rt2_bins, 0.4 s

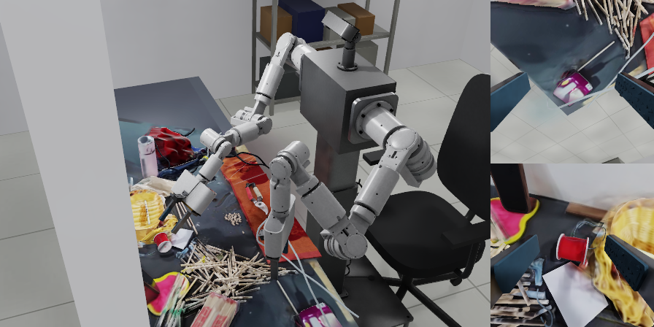R 638 21 97, 73 24 -64, 32 -95 1, 72. L 414 438 230, -3 1 -100, -62 -78 1, 94. Camera 869 1410 1292, -28 -78 -56, -94 34 0

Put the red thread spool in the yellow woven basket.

0 128 132 110 128 128 128 64 128 128 128 128 128 128 0
